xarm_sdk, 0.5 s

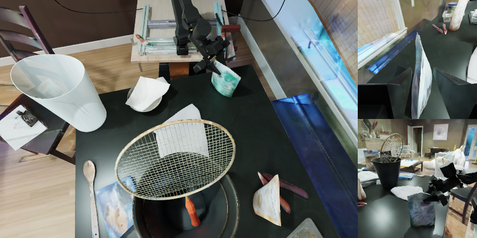R 263 169 166, 60 63 -49, 68 -72 -10, 36. Camera 826 -6 834, -44 -2 -90, 1 100 -2
arm.set_servo_cartesian([262.9, 169.1, 165.9, -168.8, -59.9, 33.6])
arm.set_gripper_position(360)

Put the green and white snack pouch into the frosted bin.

arm.set_servo_cartesian([263.4, 169.3, 166.0, -169.0, -59.8, 33.9])
arm.set_gripper_position(189)
